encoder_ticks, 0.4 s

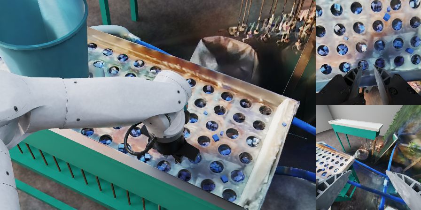R joints -62 -27 71 -104 73 53 -8, 554 -292 240, 78 22 -59, 29 -96 2, 82. L joints -4 -50 26 -90 -148 44 49, 449 157 40, 10 -3 -99, -21 -98 0, 26. Camera 3 2 865, 57 23 -79, 36 -93 -2
1347,1742,2861,864,2878,2647,1961,82,2005,1480,2340,1021,359,2551,2605,26

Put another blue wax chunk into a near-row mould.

1347,1742,2861,864,2878,2647,1961,82,2007,1431,2312,1005,454,2576,2541,27
